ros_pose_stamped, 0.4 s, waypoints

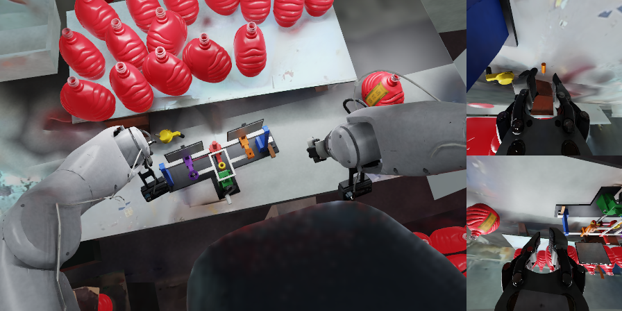R 399 -239 207, 29 2 -96, -11 99 -1, 16. L 535 213 55, 24 6 -97, -27 96 0, 27. Camera 163 35 1042, 31 -8 -95, -26 -97 0
right_pose: {position: {x: 0.3994, y: -0.2389, z: 0.2068}, orientation: {x: -0.053, y: 0.987, z: 0.001, w: 0.148}}
right_gripper: {position: 0.0164}
left_pose: {position: {x: 0.5352, y: 0.2131, z: 0.0550}, orientation: {x: -0.133, y: 0.983, z: 0.015, w: 0.124}}
left_gripper: {position: 0.0265}

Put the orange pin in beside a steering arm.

right_pose: {position: {x: 0.3995, y: -0.2389, z: 0.2069}, orientation: {x: -0.053, y: 0.987, z: 0.001, w: 0.149}}
right_gripper: {position: 0.0173}
left_pose: {position: {x: 0.5465, y: 0.2130, z: 0.0165}, orientation: {x: -0.125, y: 0.983, z: 0.021, w: 0.134}}
left_gripper: {position: 0.0270}
